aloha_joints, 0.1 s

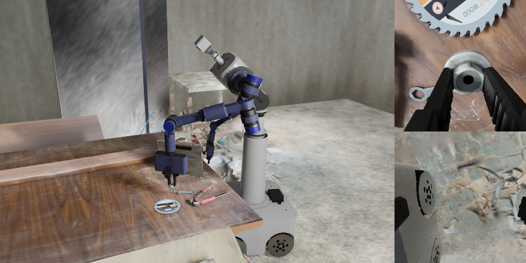R joints -94 78 100 -103 21 48 -8, 228 -421 -327, 15 1 -99, -3 -100 -1, 82. L joints -65 12 37 -97 -93 73 -81, 564 688 81, -2 -2 -100, 91 -43 -1, 20. Base. Camera 616 2144 867, -11 -93 -34, -99 12 0
[-1.140, 0.210, 0.641, -1.685, -1.630, 1.271, -1.420, 0.25, -1.636, 1.359, 1.747, -1.797, 0.372, 0.829, -0.138, 1.00, 0.000, 0.000, 0.000]

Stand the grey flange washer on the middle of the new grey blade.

[-1.150, 0.240, 0.723, -1.559, -1.683, 1.208, -1.585, 0.07, -1.636, 1.359, 1.747, -1.797, 0.372, 0.829, -0.138, 1.00, 0.000, 0.000, -0.001]
